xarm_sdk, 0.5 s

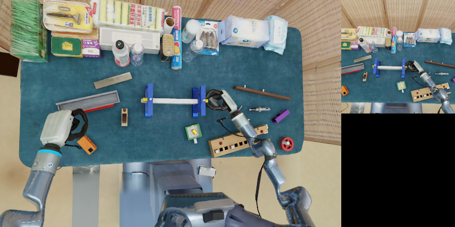R 441 -85 99, -1 100 -3, 100 1 -7, 14, tips -15 99 110, -35 113 138, -40 78 98, -55 78 85, -68 79 71. L 347 385 241, 5 -68 -73, 99 12 -4, 0, tips -9 101 104, 11 107 141, 17 79 86, 33 80 75, 51 81 70. Camera 352 246 948, 4 -20 -98, -1 -98 20
right.set_servo_cartesian([441.2, -85.3, 98.8, -110.6, -85.8, 21.0])
right.set_gripper_position(116)
right.move_thumb(-15.3, 99.1, 110.0)
right.move_index(-34.9, 112.6, 138.0)
right.move_middle(-39.7, 78.3, 98.5)
right.move_ring(-54.5, 77.6, 84.6)
right.move_little(-68.3, 79.2, 70.8)
left.set_servo_cartesian([346.6, 385.3, 240.8, -176.6, 43.1, 99.3])
left.set_gripper_position(0)
left.move_thumb(-8.6, 101.3, 103.6)
left.move_index(11.0, 106.6, 141.0)
left.move_middle(16.7, 79.3, 86.4)
left.move_ring(32.8, 80.2, 75.2)
left.move_little(51.2, 80.7, 70.5)

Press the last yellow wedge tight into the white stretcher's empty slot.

right.set_servo_cartesian([440.5, -84.8, 98.1, -110.0, -85.6, 20.6])
right.set_gripper_position(288)
right.move_thumb(-17.4, 96.8, 115.4)
right.move_index(-35.7, 119.7, 140.3)
left.set_servo_cartesian([346.5, 385.4, 240.7, -176.6, 43.1, 99.3])
left.move_thumb(-8.5, 101.2, 104.0)
left.move_index(10.9, 106.1, 140.8)
